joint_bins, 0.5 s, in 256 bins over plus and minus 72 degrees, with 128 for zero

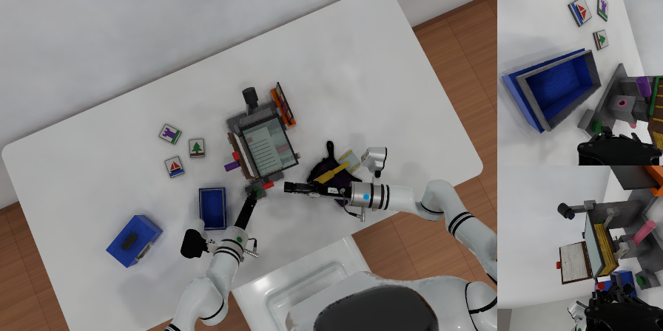R joints -9 112 -116 -59 -42 -60 -221, 282 -43 136, 53 84 -10, -11 -5 -99, 32. L joints -20 -92 156 97 2 -26 223, 304 44 55, 46 -53 -71, 47 -54 70, 0. Camera 275 76 1087, 10 -6 -99, -44 -90 1

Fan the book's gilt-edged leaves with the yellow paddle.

135 91 116 99 122 145 168 133 128 128 128 128 128 128 128 0
